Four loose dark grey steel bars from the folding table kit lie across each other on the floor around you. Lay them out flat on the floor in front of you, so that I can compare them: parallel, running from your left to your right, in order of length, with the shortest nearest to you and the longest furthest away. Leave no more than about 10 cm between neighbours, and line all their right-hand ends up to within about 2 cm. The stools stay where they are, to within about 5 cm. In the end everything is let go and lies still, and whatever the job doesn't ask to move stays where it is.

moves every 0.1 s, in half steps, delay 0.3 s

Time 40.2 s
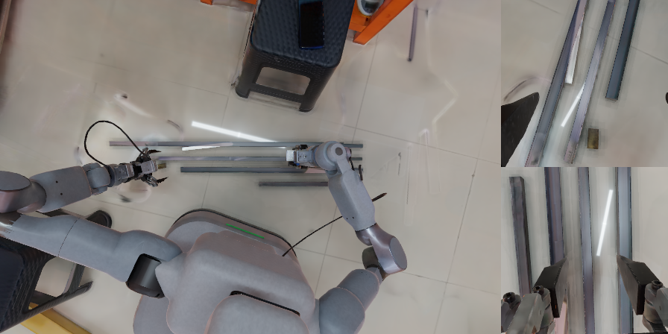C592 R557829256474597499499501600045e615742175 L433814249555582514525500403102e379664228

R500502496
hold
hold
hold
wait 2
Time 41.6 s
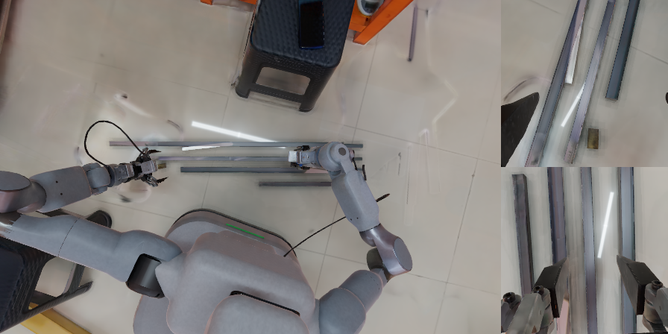C592 R559829255474596499499501600045e617740175 L433814249555582514525500403102e379664228

hold
hold
hold
hold
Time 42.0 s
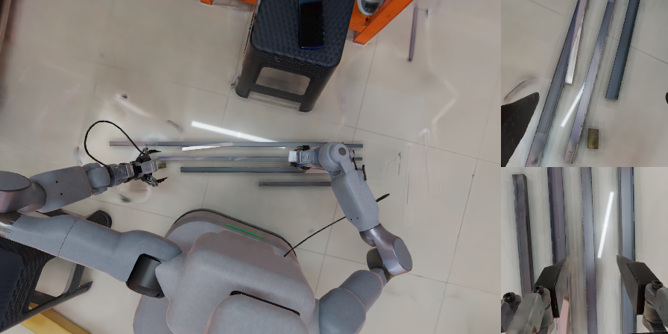C592 R559829255474596499499501600045e617740175 L433814249555582514525500403102e379664228

done
